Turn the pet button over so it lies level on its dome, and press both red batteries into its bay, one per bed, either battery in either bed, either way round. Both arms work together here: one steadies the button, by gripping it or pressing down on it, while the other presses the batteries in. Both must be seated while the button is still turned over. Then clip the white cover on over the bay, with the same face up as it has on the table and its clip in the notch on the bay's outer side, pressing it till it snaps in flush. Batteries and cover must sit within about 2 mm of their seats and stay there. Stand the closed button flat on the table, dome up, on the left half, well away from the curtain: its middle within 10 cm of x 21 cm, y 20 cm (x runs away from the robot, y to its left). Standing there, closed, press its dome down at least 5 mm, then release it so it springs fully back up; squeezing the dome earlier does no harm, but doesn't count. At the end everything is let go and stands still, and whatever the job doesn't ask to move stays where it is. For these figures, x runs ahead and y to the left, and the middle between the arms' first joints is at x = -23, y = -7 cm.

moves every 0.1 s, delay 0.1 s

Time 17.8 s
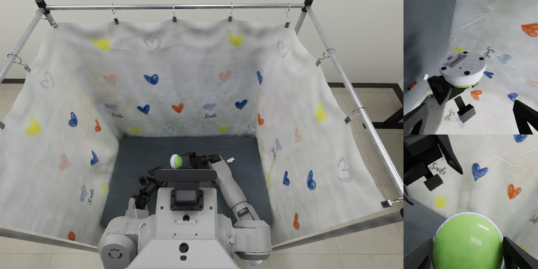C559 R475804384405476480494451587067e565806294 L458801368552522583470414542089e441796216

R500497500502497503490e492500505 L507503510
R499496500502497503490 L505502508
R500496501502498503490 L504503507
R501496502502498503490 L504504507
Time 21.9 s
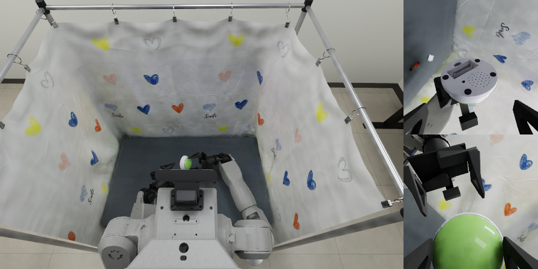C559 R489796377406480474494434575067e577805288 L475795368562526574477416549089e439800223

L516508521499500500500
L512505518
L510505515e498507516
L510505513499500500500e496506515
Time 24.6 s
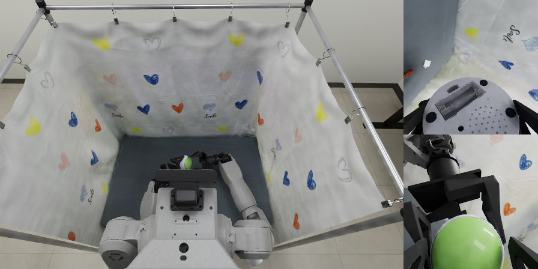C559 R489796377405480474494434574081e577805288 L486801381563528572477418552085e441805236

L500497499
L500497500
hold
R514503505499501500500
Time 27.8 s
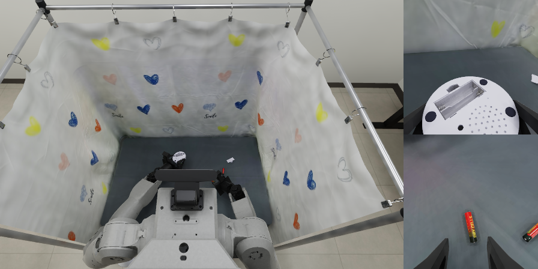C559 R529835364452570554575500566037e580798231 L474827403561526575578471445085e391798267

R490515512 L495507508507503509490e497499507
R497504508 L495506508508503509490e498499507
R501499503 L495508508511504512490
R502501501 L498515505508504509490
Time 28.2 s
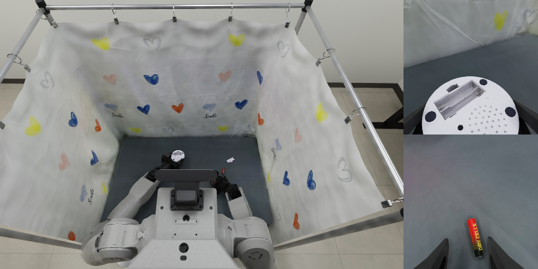C559 R526839367451569553575501567037e577800233 L473831406562525574578493437085e389797270

R502501501 L497516504503501504490
R502501501 L497515504
R502501500 L500512502501500501490
L503509500
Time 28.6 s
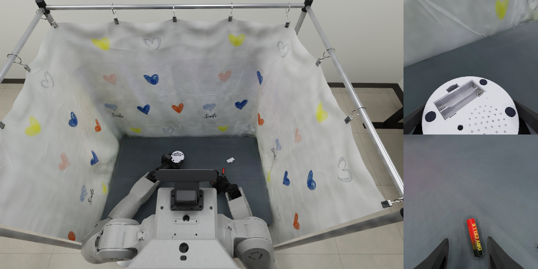C559 R526839367452569554575501566037e577800233 L471837407561526575578497437085e389797272

L503508501
L501508501
L501507501501500500490
Re494501499 L501508501
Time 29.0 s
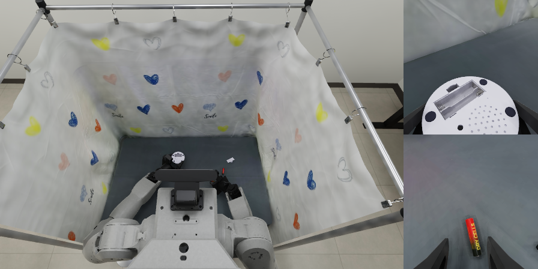C559 R526839367452569554575501566037e577800233 L471839407562525575578497437085e390798273

Re493501499 L502505501
L502504500
R497500499 L501504499
L501504498
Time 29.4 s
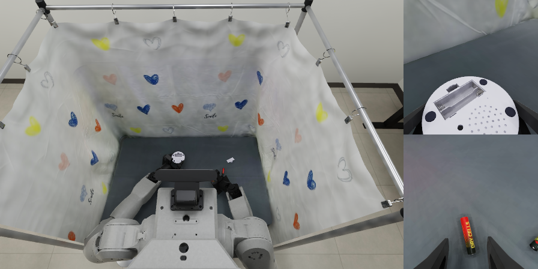C559 R527839368453569554575500566037e576800233 L471839407562524575578497437085e391798273

L501504498
L501504499
L501503499
hold
hold
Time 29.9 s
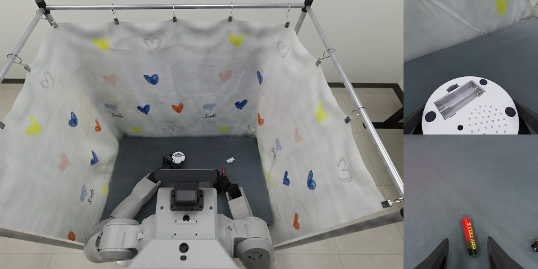C559 R527839368452569554575500566037e576800233 L471840407562524575578497437085e391798273

hold
R497506503500498500500
R495511506
R495514507500498499500
R497509509500498499500
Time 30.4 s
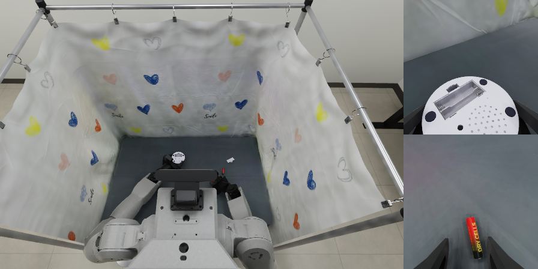C559 R525843368451570553573500568037e576800234 L472840407562524575578497437085e391798273

R498506508
R498506507
R498505506
R497505505
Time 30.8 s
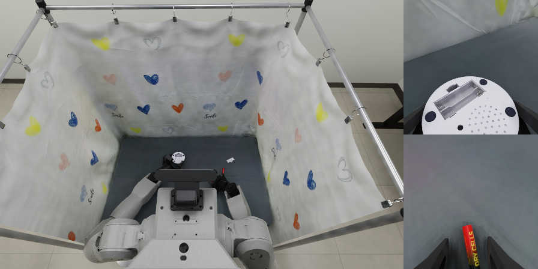C559 R524846370451570552573500569037e575802237 L472840407562524575578497437085e391798273

R496504506
R496503505
R498503503
R500503501
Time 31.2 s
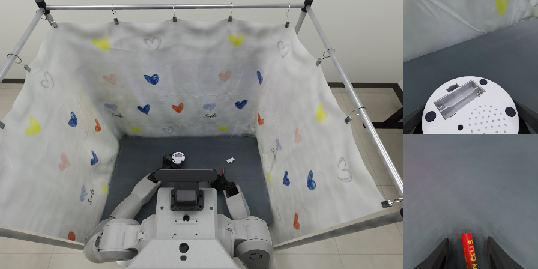C559 R523846372450570552572500569037e575802238 L472840407562524575578497437085e391798273

R500503500500500500463
R500503500500500500463
R502502501500500499477
R503502501500501499492
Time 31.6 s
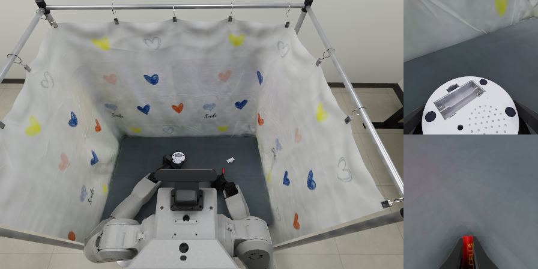C559 R522846372449569552572500570010e574802238 L472840407562524575578497437085e391798273

R503502501500501499492e496501499
R503502501500501499492
R501502500
hold
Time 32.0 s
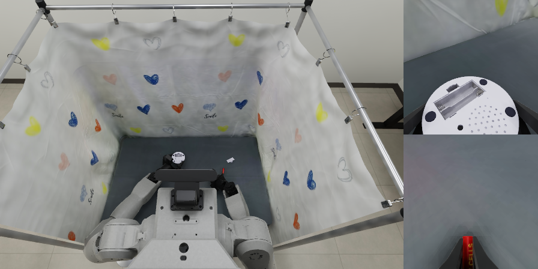C559 R522846372450569552572500569010e574802238 L472840407562524575578497437085e391798273

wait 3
R502482500
R503462500
R493454506501496502492
R482455511503491504492
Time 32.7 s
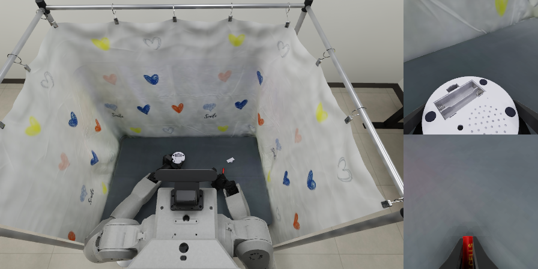C559 R522836372450570550571501570010e576803242 L472840407562524575578497437085e391798273

R475471519503488504492
R469479525504486505492
R474486522503488504492
R476487523503488504492
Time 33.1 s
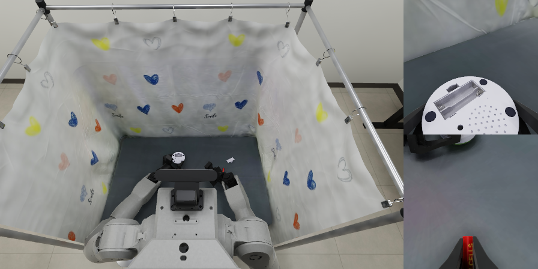C559 R514832379441568544561502579010e579804253 L472840407562524575578497437085e391798273

R472486523503487505492e498505540
R472489521502487504492e495504537
R472485524504488504492
R468485524504487505492
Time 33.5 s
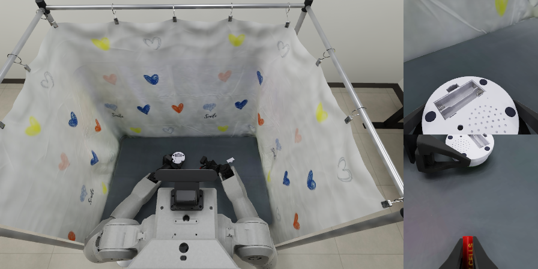C559 R505830387432564534547503588010e579806267 L472840407562524575578497437085e391798273

R469486522503487505492
R470485524503487505492
R469484525503486506492
R471485522502487505492
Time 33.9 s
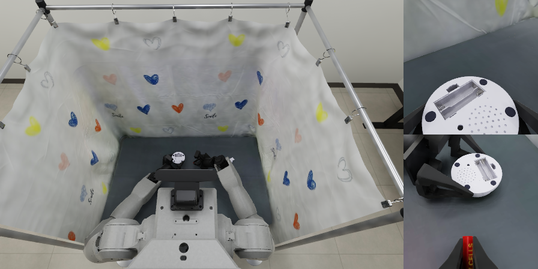C559 R493829396423560521529503596010e575806285 L472840407562524575578497437085e391798273

R470485523503487505492
R469485523503486505492
R471486522502487505492
R472484522503487505492
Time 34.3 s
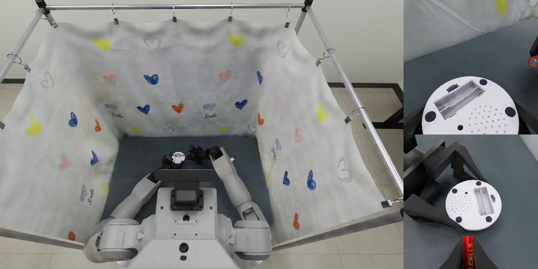C559 R484827404418557510514503599010e571804298 L472840407562524575578497437085e391798273

R473484520503488505492
R475486517502490504492
R478486513502491504492
R486495506502494503492
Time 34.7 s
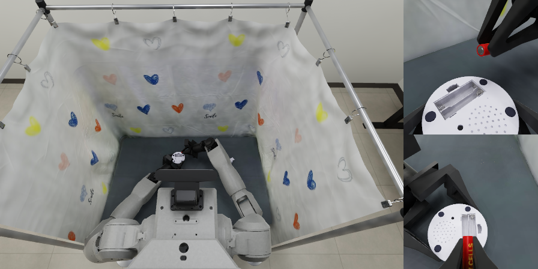C559 R475825411415553500500501600010e565801311 L472840407562524575578497437085e391798273

R494502500501497502492
R497503497
R497505496
R497504496
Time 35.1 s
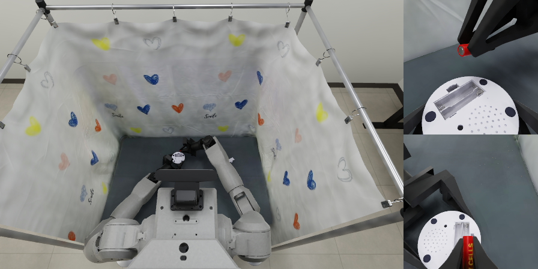C559 R474827412415553499499500600010e563800313 L472840407562524575578497437085e391798273

R496503496
R497503496
R497503496
R496499497
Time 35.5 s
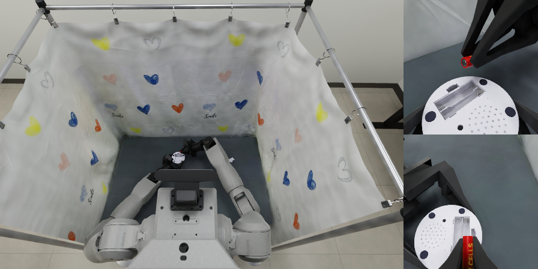C559 R475830412415553499499501600010e563800313 L472840407562524575578497437085e391798273

R496496497
R495494497
R495494497
R496494497
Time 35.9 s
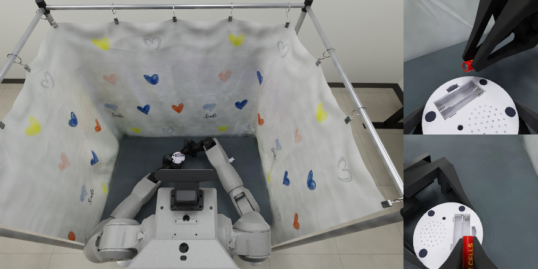C559 R475830412415553499499500600010e563800313 L472840407562524575578497437085e391798273

R497496497
R498496498
R498498499
hold
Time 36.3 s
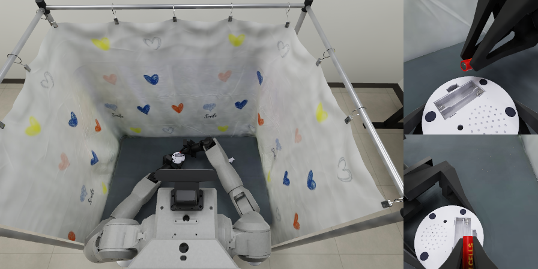C559 R474830412415552499498500600010e563800312 L472840407562524575578497437085e391798273

hold
hold
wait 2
R491503500499500501492
R483505501498500502492
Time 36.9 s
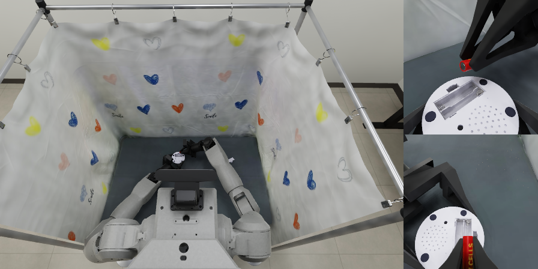C559 R472830411414551498498501600010e561801313 L472840407562524575578497437085e391798273

R480505501
R482503501499500502492
R489501504
R495503504
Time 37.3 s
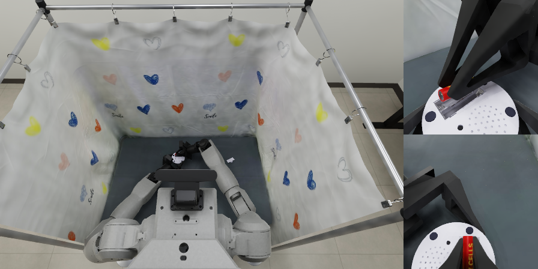C559 R466832410413549496497503600010e558801313 L472840407562524575578497437085e391798273

R500505502
R502507501
R502506501
R502507502
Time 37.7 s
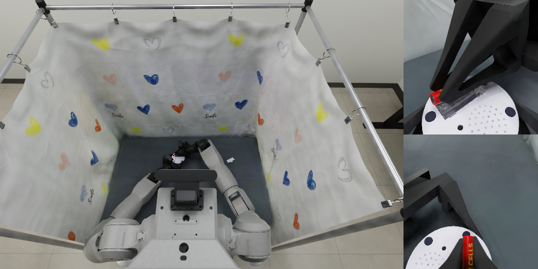C559 R466834410413549496497502600010e556801313 L472840407562524575578497437085e391798273

R502508503
R502508502
R501504502
R501502501
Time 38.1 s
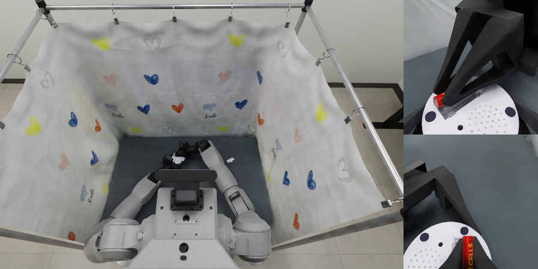C559 R466835411413548497497502600010e557801313 L472840407562525575577497437085e391798273

R501501502
R501501502
R501501502
R501502501
hold
R507501502499501499492
R514502504
R512500503
R509499502
R506499502500501500514
R503499502500501500506
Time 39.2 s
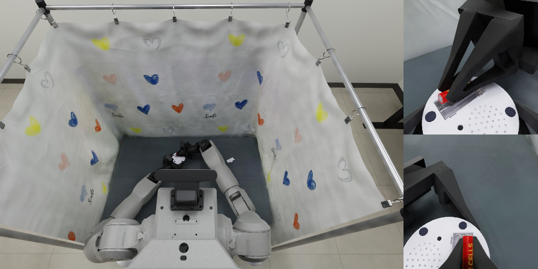C559 R468836411413549497498503600010e557801313 L472840407562525574577497436085e391798273

R503499502
R503499501
R502499501
hold
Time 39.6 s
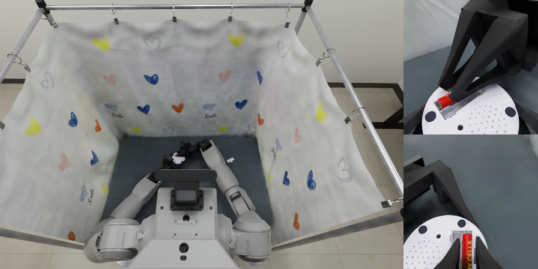C559 R469836411413549497498503600015e557801313 L472840407562524575577497437085e391798273

hold
R494491499
R489483498
R491489498501499500494
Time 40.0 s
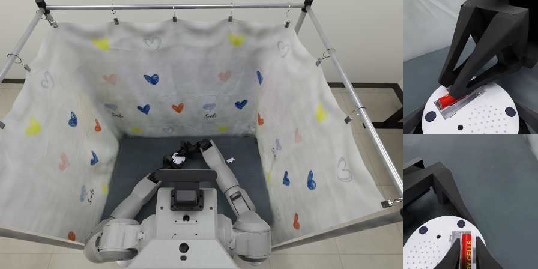C559 R467832412413549498499503600014e558801313 L472840407562524575577497437085e391798273

R496501498501499500494
R499511498
R498515498
R498513499
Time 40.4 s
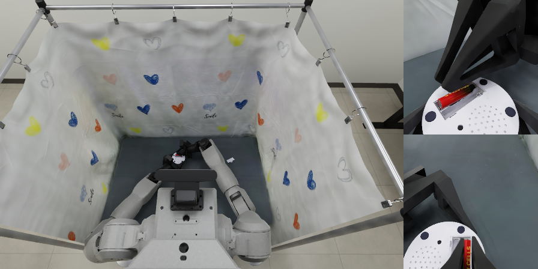C559 R468835412413549498499502600008e557801313 L472840407562525575577497437085e391798273

R498511498
R498509497
R498511497
R499510497
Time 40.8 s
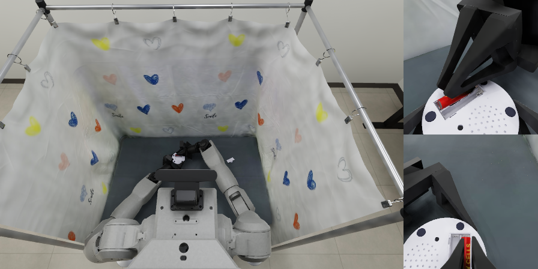C559 R467836412413548498498501600008e557801313 L472840407562525575578497437085e391798273

R499508497
R499508497
R499508497
R501495499
R503481502
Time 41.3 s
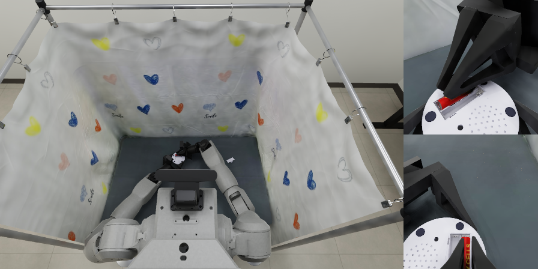C559 R467836412413549498499502600008e557801313 L472840407562525575578497437085e391798273

R517473504
R528468507
R525482507
R513494505
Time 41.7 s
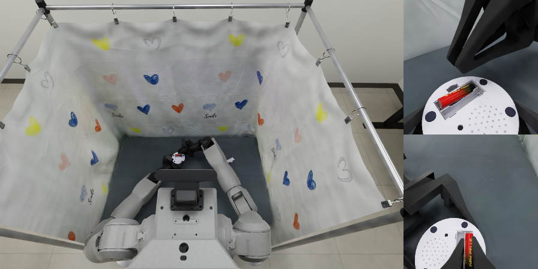C559 R476828413413550498499502600008e561800313 L472840407562525575578497437085e391798273

hold
R494497498
R496498498
R498498499
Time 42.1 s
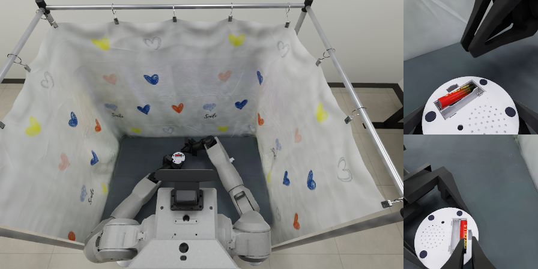C559 R475828413413550498499502600008e562800314 L472840407562525575578497437085e391798273

R499498500
hold
R491504498
R485508496
R484509495
R486507496
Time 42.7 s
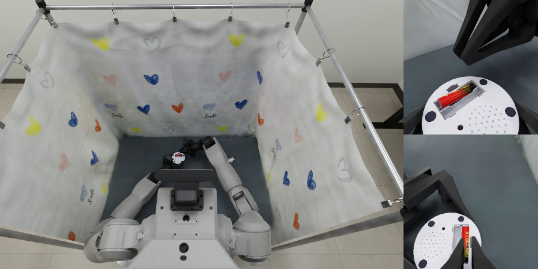C559 R471829412413549497498503600008e560800314 L472840407562525575578497437085e391798273

R491506499
R493507499
R493506499
R495504499
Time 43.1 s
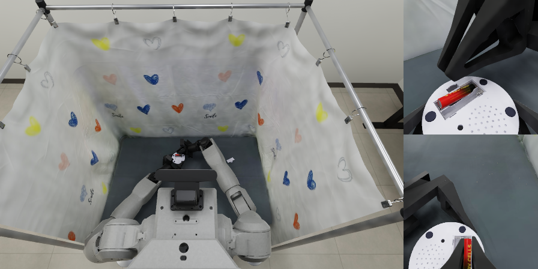C559 R468830412413549497499503600008e558801313 L472840407562525575578497437085e391798273

R497505499
R500507500
R501509500
R501510500
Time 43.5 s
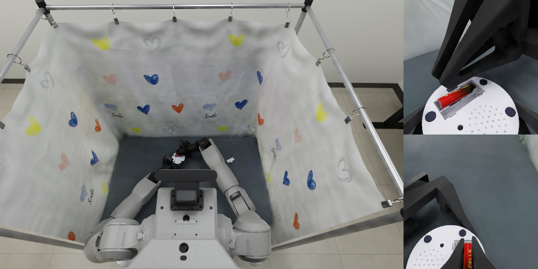C559 R467832411413549497498503600008e557801313 L472840407562525575578497437085e391798273

R500507500
R500504500
hold
hold
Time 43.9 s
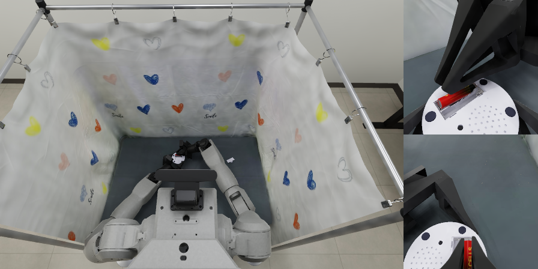C559 R467833411413549497498503600008e557801313 L472840407562525575578497437085e391798273

R498504498
R496506497
R497507497
R499508498
R501508499
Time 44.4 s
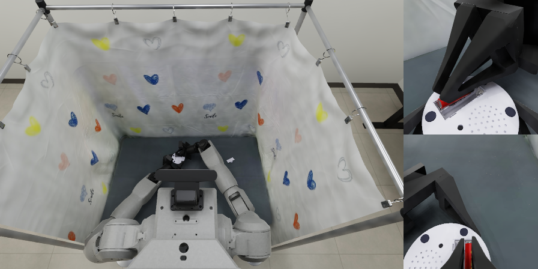C559 R466836411413549497498502600008e556801313 L472840407562525575578497437085e391798273

R501508499
R501509499
R501510498
R501509498
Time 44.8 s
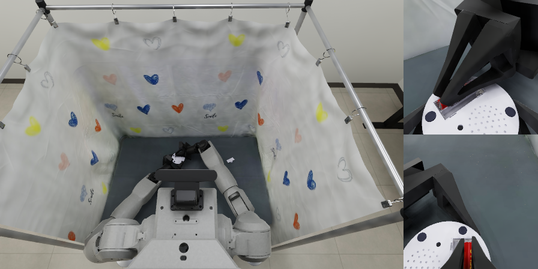C559 R466837411413548498498501600008e556801313 L472840407562525575578497437085e391798273

R502507498
R502506498
R502506498
R502506498
R502506498
R501506498
R501505499
R501505499
R501504499
R501504499
R501504499
R501504499
R501504499
R501504499
R501504499
R501504499
R501504499
R501504499
R503505499
R504506499
R504505499
R502505499
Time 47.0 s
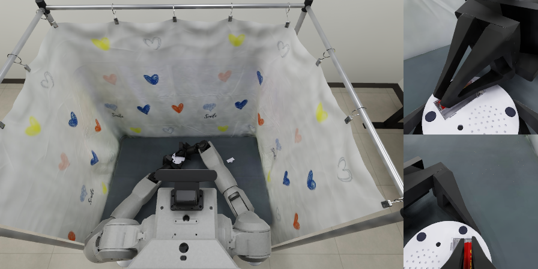C559 R466837411412548498498501600008e556801313 L472840407562525575578497437085e391798273

R502490501
R502476503
R516468506
R528462509
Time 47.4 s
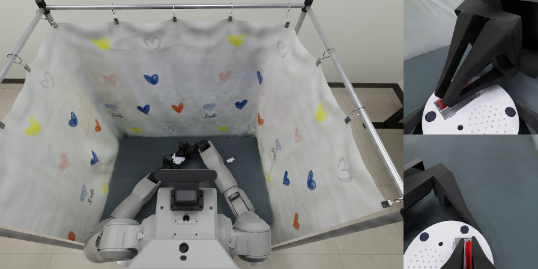C559 R468833410414550496498504600008e558801313 L472840407562525575577497437085e391798273

R523472510
R511484508
R500490503
R494489501
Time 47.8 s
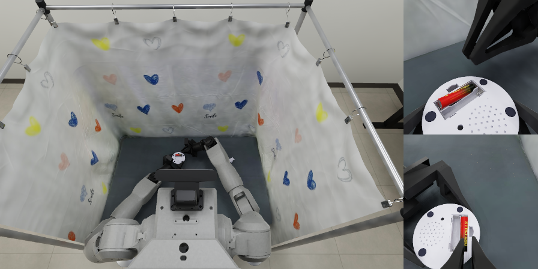C559 R475830412414551498500503600008e562800313 L472840407562525575577497437085e391798273

R495489502
R498488503
R499491502
R498495501
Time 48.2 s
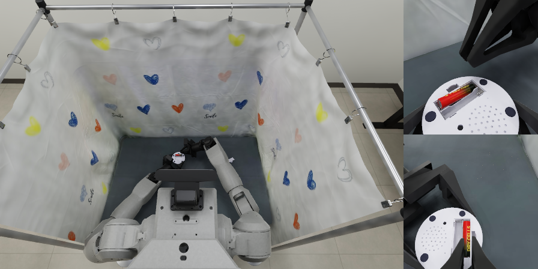C559 R474829412414550497499504600008e562800313 L472840407562525575577497437085e391798273

R499497500
R500497500
R500498501
hold
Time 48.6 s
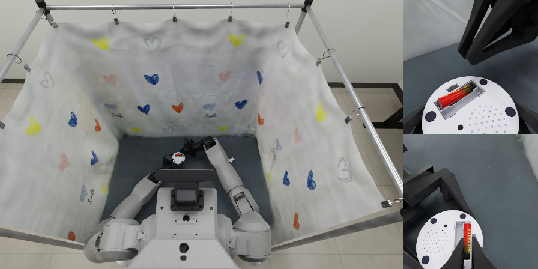C559 R474828412413550497499503600008e562800313 L472840407562525575577497437085e391798273

hold
hold
R493505499500501500493
R487509497500500500493
